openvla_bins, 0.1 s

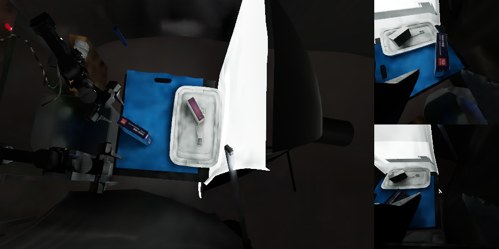R -258 173 1118, 76 24 61, -14 97 -20, 86. L -297 -53 1227, 52 55 65, -52 81 -27, 86. Camera 1408, 0 -20 -98

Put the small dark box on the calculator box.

128 128 128 128 128 128 255 141 112 124 126 124 117 255
